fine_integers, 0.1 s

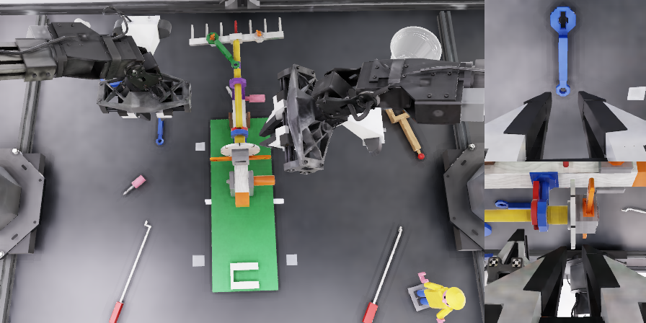R 71 -36 171, -1 58 -82, -100 -3 -1, 12. L 147 160 71, -1 2 -100, 0 -100 -2, 21. Camera -156 -7 800, 29 1 -96, -1 -100 -1
7062,-3577,17073,-18976,18398,5943,1170,14744,15975,7107,-31250,-22,187,2068

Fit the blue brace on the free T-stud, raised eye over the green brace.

7062,-3577,17078,-18980,18380,5943,1258,15549,16191,6315,-31328,-14,92,2222
